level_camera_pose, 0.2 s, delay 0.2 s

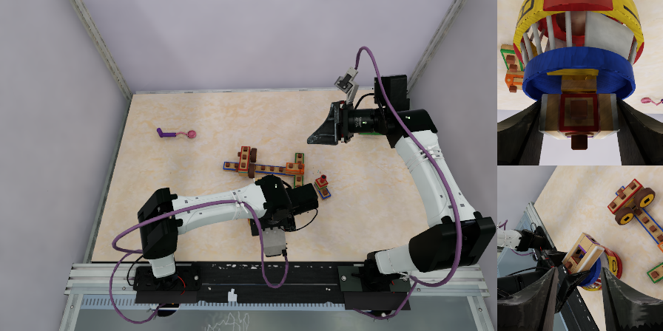R 148 644 454, -89 37 28, 46 65 61, 44. L 26 825 341, -4 97 25, -99 -1 -13, 66. Camera 959, -3 87 50, 100 4 0
R537661364411537528546565561044 L506706335496597525401499487066

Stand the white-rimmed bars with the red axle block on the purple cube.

R537662364412538529548563561063 L507706334497597525401500488095
